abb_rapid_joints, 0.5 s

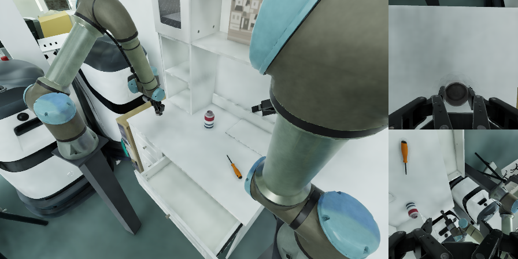R joints 70 -107 138 -97 -40 -77, 332 -203 434, 0 81 -59, -73 40 55, 88. L joints 75 -39 114 -165 -91 5, 550 440 49, 0 0 -100, 33 95 0, 44. Camera -261 -226 870, 65 31 -70, 43 -90 0
T_ROB_R: MoveAbsJ [70.4,-106.7,137.5,-97.0,-40.4,-76.7], vmax, fine, tool0;
T_ROB_R: g_MoveTo 87.6;
T_ROB_L: MoveAbsJ [75.4,-38.8,113.5,-165.3,-90.8,5.3], vmax, fine, tool0;
T_ROB_L: g_MoveTo 43.9;

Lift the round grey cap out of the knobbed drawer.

T_ROB_R: g_MoveTo 87.5;
T_ROB_L: MoveAbsJ [75.2,-39.1,113.6,-165.0,-90.4,5.1], vmax, fine, tool0;
T_ROB_L: g_MoveTo 4.0;
